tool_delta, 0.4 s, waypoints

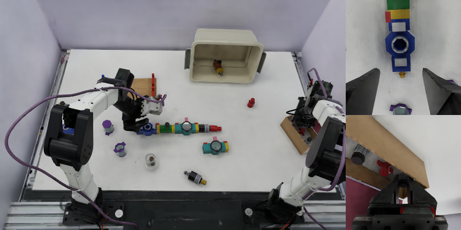R 497 892 518, 20 88 43, -91 0 41, 15. L -122 884 507, 50 87 1, 3 0 -100, 59. Camera 954, 1 85 52, 100 -1 0

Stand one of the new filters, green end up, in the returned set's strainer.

R468502450501498501485 L527497464498518465501
